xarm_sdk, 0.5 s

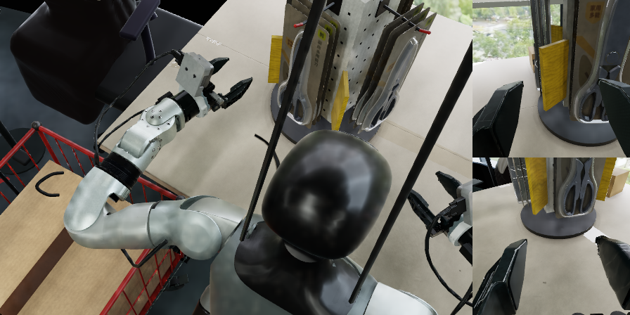R 265 -110 170, 55 82 -18, 83 -56 -2, 59. L 277 263 218, 96 -29 -1, -29 -96 1, 59. Camera -213 -34 870, 44 27 -86, 52 -86 0
right.set_servo_cartesian([265.2, -109.8, 170.3, -172.3, -79.7, 48.5])
right.set_gripper_position(610)
left.set_servo_cartesian([276.9, 262.6, 217.7, 140.2, -89.1, 23.0])
left.set_gripper_position(611)

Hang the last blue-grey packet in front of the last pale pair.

finish()
